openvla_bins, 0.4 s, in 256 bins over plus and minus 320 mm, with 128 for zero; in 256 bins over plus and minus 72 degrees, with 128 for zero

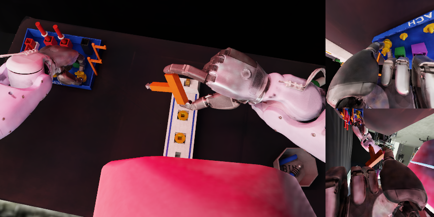R 37 -48 560, -82 -1 57, 37 75 54, 73, tips -61 -47 201, -61 -137 202, -28 -75 101, -8 -76 93, 11 -84 84. L -255 -103 842, 15 35 93, -9 -93 36, 17, tips -45 83 193, -45 108 192, -28 79 96, -7 80 91, 13 87 82. Camera 790, 0 -34 -94

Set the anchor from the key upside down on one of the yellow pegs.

128 128 128 128 128 128 82 128 128 128 128 128 128 128 128 128 128 128 128 128 128 128 128 128 129 128 128 128 0 128 128 128 128 128 128 128 128 128 128 128 128 128 128 128
